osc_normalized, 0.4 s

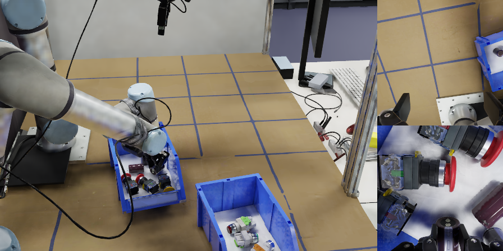R 372 119 60, 10 10 -99, -73 68 0, 28. L 423 408 435, -11 4 -99, -15 -99 -2, 88. Camera 374 -1120 990, 8 85 -53, 100 -9 0

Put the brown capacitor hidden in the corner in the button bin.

[-0.003, -0.004, 0.032, 0.000, 0.000, 0.000, 0.07, 0.000, 0.000, 0.000, 0.000, 0.000, 0.000, -1.00]
